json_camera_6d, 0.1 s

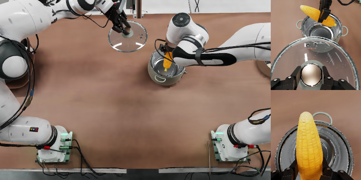R 211 -223 994, 7 15 99, 97 22 -11, 48. L -46 -346 927, 57 42 71, -24 91 -34, 46. Camera 1060, -2 -36 -93
{"right": {"position": [0.211, -0.223, 0.994], "rotation": [0.232, -0.964, 0.127, 0.970, 0.219, -0.106], "gripper": 0.048}, "left": {"position": [-0.046, -0.346, 0.927], "rotation": [0.784, -0.026, -0.620, -0.242, 0.907, -0.345], "gripper": 0.046}}

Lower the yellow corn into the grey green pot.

{"right": {"position": [0.214, -0.200, 1.040], "rotation": [0.232, -0.965, 0.125, 0.970, 0.219, -0.107], "gripper": 0.008}, "left": {"position": [-0.046, -0.346, 0.927], "rotation": [0.784, -0.026, -0.620, -0.243, 0.907, -0.345], "gripper": 0.006}}
